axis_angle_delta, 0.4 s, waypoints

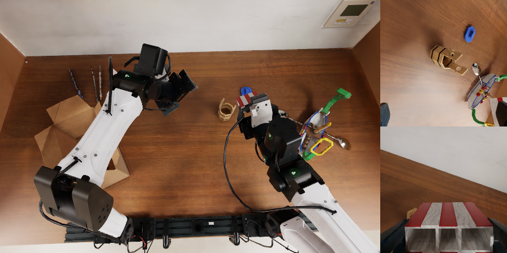R 343 -167 242, 94 9 -34, 19 -94 29, 66. L 397 33 221, 29 -57 -77, 35 -69 63, 89. Camera 67 31 793, 36 -2 -93, -3 -100 0

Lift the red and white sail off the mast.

right position: -0.1 4.7 -2.2; rotation: -0.58 -0.56 0.59 12.9; gripper: 6.1
left position: -0.3 -0.4 -0.5; rotation: -0.14 0.77 -0.62 0.9; gripper: 9.0
